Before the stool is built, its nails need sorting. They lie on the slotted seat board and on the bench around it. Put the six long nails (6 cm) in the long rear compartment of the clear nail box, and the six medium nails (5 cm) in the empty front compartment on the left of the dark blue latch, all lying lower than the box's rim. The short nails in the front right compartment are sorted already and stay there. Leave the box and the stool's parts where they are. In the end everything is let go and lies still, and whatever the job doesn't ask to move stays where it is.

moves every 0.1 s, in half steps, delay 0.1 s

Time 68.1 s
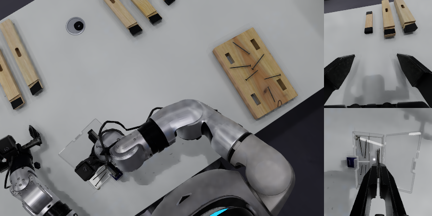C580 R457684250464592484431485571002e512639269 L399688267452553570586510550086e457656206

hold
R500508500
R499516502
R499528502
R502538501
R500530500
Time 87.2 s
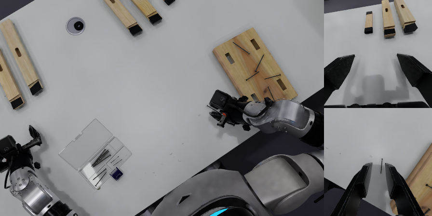C580 R533683282456586525549500587025e589635253 L399688267452553570586510550086e457656206

R520522497497508498500
R518522496494506498500e507486490
R519522494494506498500e507484493
R519522494494504498500
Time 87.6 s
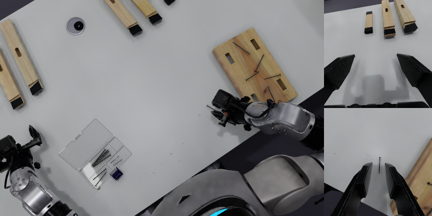C580 R535685283456586527552500586025e589635250 L399688267452553570586510550086e457656206

R517520493497504498500
R516520495495504496500
R513514492495504496500
R511512491494502498500
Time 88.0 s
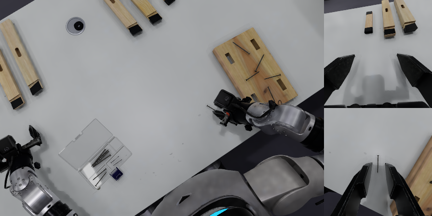C580 R536687283457586528553500585025e590634249 L399688267452553570586510550086e457656206

R511510488494502498500
R509508491
R510508490495502496500
R510508490495502496500
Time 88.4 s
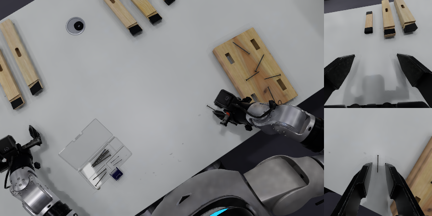C580 R536687283456586528553500585025e590634249 L399688267452553570586510550086e457656206

R509506491
R504504495
R502502497
hold
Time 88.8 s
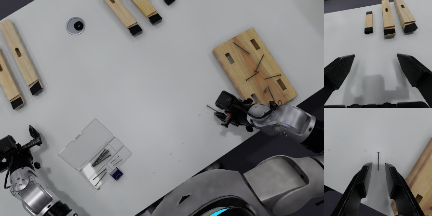C580 R537688282457587526554501584025e590634248 L399688267452553570586510550086e457656206

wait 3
R498516499500498500494
R497530498500496500494
R500534500501496498491
R498528499500498500494
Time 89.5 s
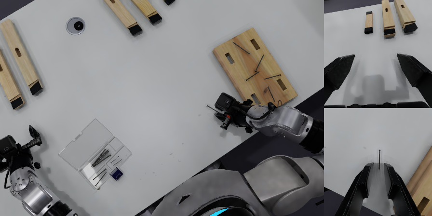C580 R538691281458587525553501585019e590634248 L399688267452553570586510550086e457656206

R498522499
R498520499
R499512502502500501495
R505510496500500497495
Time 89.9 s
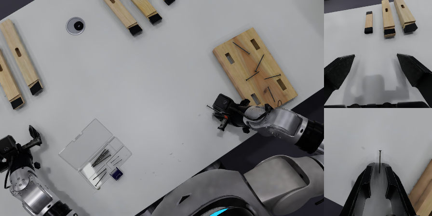C580 R536694282456586526552501585014e589636248 L399688267452553570586510550086e457656206

R508508496498500496493
R508508496498500496494
R510508497498500496495
R508508499
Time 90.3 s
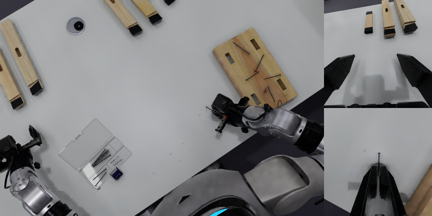C580 R535694282455585525552502585002e589636249 L399688267452553570586510550086e457656206

R508506499
R508506499
R508506496
R496466492498502496504
R483428485
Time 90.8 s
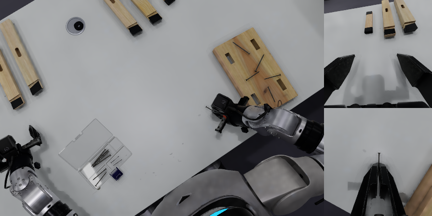C580 R536694282456586526552501585001e589636249 L399688267452553570586510550086e457656206

R479434485
R481460491502496504500e502486511
R491486499e504488505
R489490502
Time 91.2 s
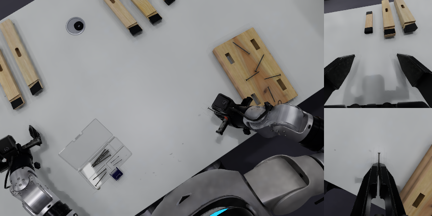C580 R536687280460588525553500585001e589635250 L399688267452553570586510550086e457656206

R490492500
R491494499
R492494501
R496496502
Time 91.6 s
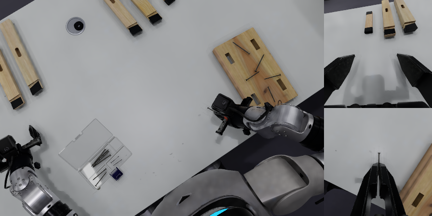C580 R535686280459588525553501585001e590634251 L399688267452553570586510550086e457656206

hold
hold
hold
hold
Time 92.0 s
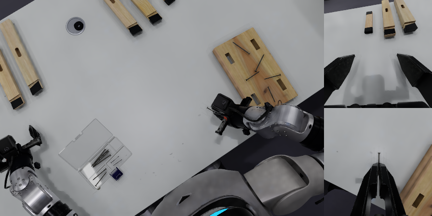C580 R535686280458587525553501585001e589634252 L399688267452553570586510550086e457656206

R478484496500490500500
R455468494502482501500
R437472481500474500500
R435488470497472498500
R434500465496470495500
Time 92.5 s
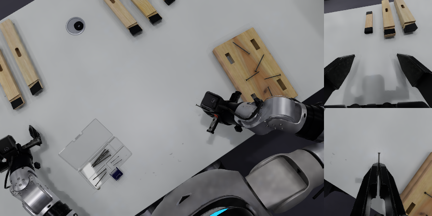C580 R525679281453585524542497591001e585634260 L399688267452553570586510550086e457656206

R435510463495468494500
R439514461496468492500
R441516459496468492500
R441514459497468490500
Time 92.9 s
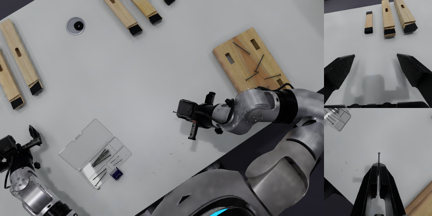C580 R510678277448584516523495597001e574638272 L399688267452553570586510550086e457656206

R441514462499468492500
R441514462501466491500
R440512464503466492500e420496531
R440510464505466494500e420488528
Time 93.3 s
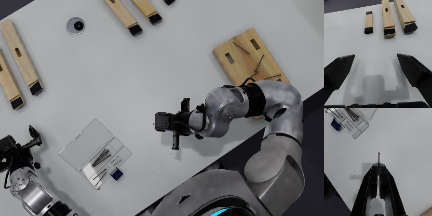C580 R498678270446584506502494600001e559642279 L399688267452553570586510550086e457656206

R440512464504468495500
R436512459502468497500
R437508464507468497500
R439506465510468497500
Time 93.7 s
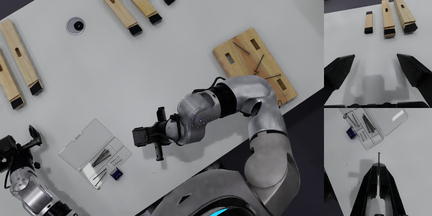C580 R486679262447584495481493598001e545641283 L399688267452553570586510550086e457656206

R439506465510468497500e424476499
R438506463510468497500e425470498
R438508460508468499500
R440508454507468500500
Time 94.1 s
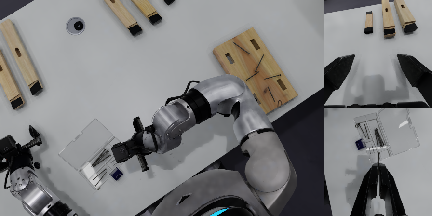C580 R475680254449585487460490591001e531639282 L399688267452553570586510550086e457656206

R439506458509470501500
R458504477509480501500
R464504479506484502500
R465504477506482502500
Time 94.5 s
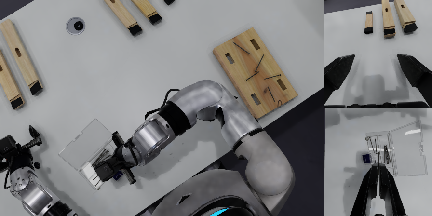C580 R467681247452586481446488583001e520636278 L399688267452553570586510550086e457656206

R460502471506480502500
R472500484506488502500
R477502491505492504500
R478504489505492504500
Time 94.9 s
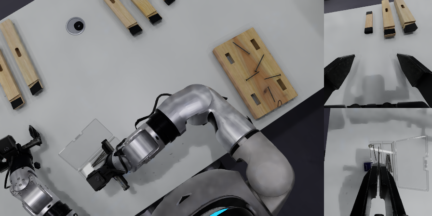C580 R462682242454586478438487578001e516634276 L399688267452553570586510550086e457656206

R477504488505490504500
R477502491505492504500
R479500495505494504500
R480500493505494504500
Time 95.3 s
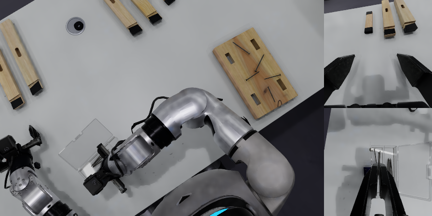C580 R460684240455586476434487574001e513633274 L399688267452553570586510550086e457656206

R481500491505494504500
R482500494505494504500
R486496499505496504500
R489494502
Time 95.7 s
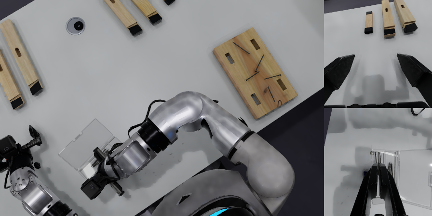C580 R458685238456586475432487572001e512633272 L399688267452553570586510550086e457656206

R492492501
R492492501
R492492501
R492492501
R493496503
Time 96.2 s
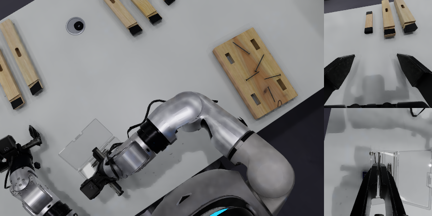C580 R458685238456586475432486572001e511633272 L399688267452553570586510550086e457656206

R496498502
hold
hold
hold
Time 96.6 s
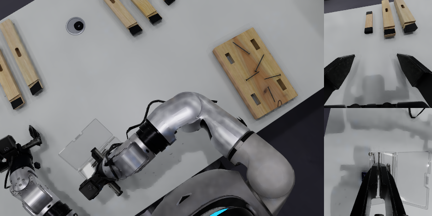C580 R457685238455586476432484571001e511633272 L399688267452553570586510550086e457656206

R499508502
R498516503500498500500
R499530502
R501538498
R501530498
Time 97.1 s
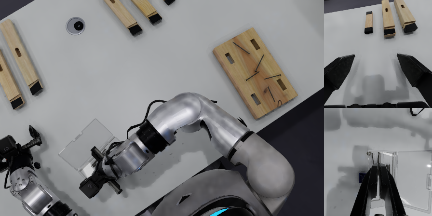C580 R457688238455586476431484571001e511633271 L399688267452553570586510550086e457656206

R501518498
R503508500498500499514
R504504498498500499508
R508476499
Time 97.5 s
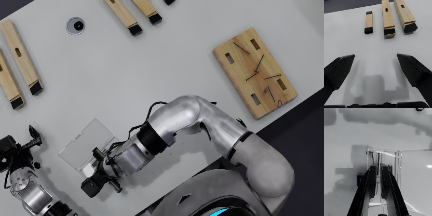C580 R457690238455586476431484571008e511635271 L399688267452553570586510550086e457656206

R513450502
R522446524498500496500
R529460541
R536476556497500493518
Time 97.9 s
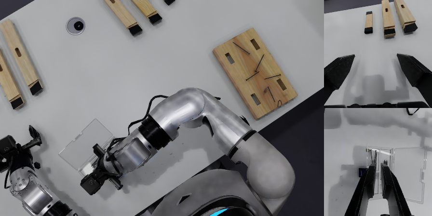C580 R459683243455586477432483571008e513631274 L399688267452553570586510550086e457656206

R537484554496498495518
R538488553496498495509
R540494557
R542494558499498494500
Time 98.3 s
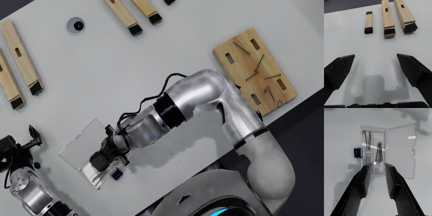C580 R465681254458588477432486572025e521626282 L399688267452553570586510550086e457656206

R542494558
R543494556499498494500
R546496556499498494500
R549496555499498494500
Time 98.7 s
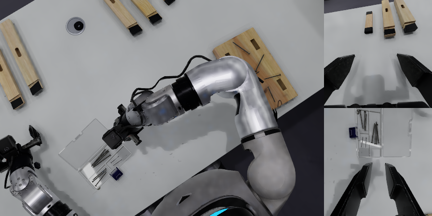C580 R473680266460589477433488573025e531622286 L399688267452553570586510550086e457656206

R549496555501500496500
R553496553501500496500
R554498552499498494500e554496504
R558500550499498494500e553498502
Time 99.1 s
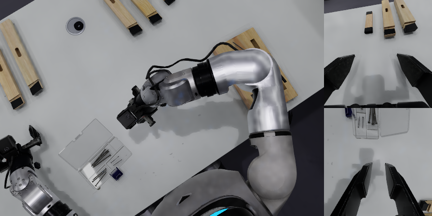C580 R482679277463590478433490574025e540619288 L399688267452553570586510550086e457656206

R557498551499500494500
R556494553502502497500
R561498549501500496500
R567502544500500493500
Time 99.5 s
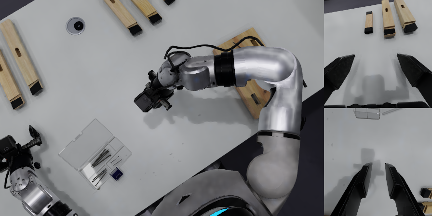C580 R492678286465591479433492574025e549618288 L399688267452553570586510550086e457656206

R567502544500500493500
R569504541499502492500
R572504540499502494500
R575504537499502494500
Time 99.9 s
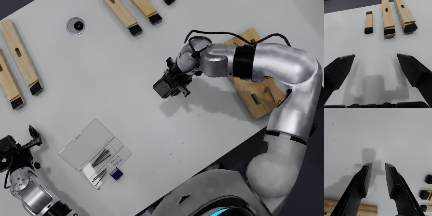C580 R504678294469593479433494574025e557616286 L399688267452553570586510550086e457656206

R574504534499502494500
R576504531499502494500
R578504529500502493500
R580504526500502493500
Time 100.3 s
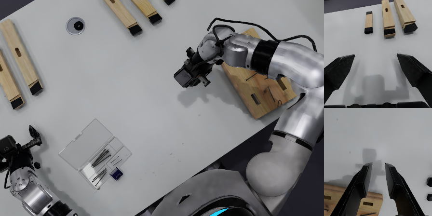C580 R517679300472594480434496575025e564615284 L399688267452553570586510550086e457656206

R581506524499502494500
R584506521499504494500
R585506520499504494500
R584506517500504493500
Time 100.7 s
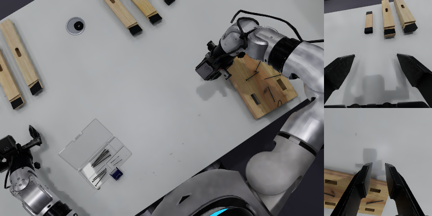C580 R530679304474595480434498575025e568614281 L399688267452553570586510550086e457656206

R585506515500504493500
R588506512499504494500
R591506511499504494500
R562502506
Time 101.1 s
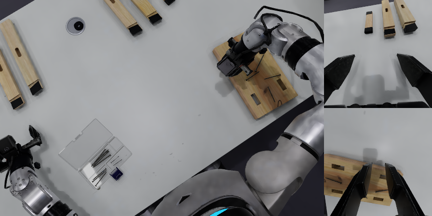C580 R544680306478596481435500576025e571614279 L399688267452553570586510550086e457656206

R556502504
R556504501498506496500
R562504503499506494500
R542500503501506496500
